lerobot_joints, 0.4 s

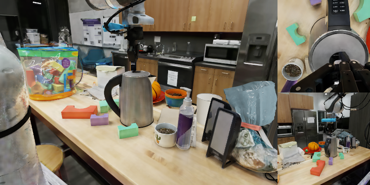R joints -13 -10 14 -132 5 123 62, 486 18 240, 0 3 -100, 91 42 1, 0. Camera -92 -410 383, 77 54 -33, 57 -82 -1
{"j1.pos": -13.2, "j2.pos": -10.3, "j3.pos": 14.0, "j4.pos": -132.1, "j5.pos": 5.4, "j6.pos": 122.9, "j7.pos": 62.4, "grip.pos": 0}

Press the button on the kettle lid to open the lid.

{"j1.pos": -13.4, "j2.pos": -9.8, "j3.pos": 14.6, "j4.pos": -133.4, "j5.pos": 3.4, "j6.pos": 124.8, "j7.pos": 63.6, "grip.pos": 0}
